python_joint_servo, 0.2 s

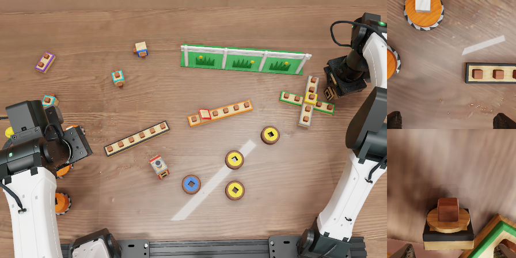R joints -16 135 115 -74 -2 59, 431 -374 50, -3 1 -100, -97 -26 2, 48. L joints 18 65 56 -60 5 -8, 240 314 164, 37 2 -93, 39 -91 14, 58. Camera 20 38 903, 33 -1 -94, -2 -100 0
right.servo_j([-0.281, 2.353, 2.007, -1.293, -0.036, 1.033])
right.gripper.move(0.048)
left.servo_j([0.317, 1.141, 0.970, -1.040, 0.081, -0.135])
left.gripper.move(0.058)

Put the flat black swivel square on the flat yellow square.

right.servo_j([-0.285, 2.365, 1.962, -1.246, -0.035, 1.021])
right.gripper.move(0.046)
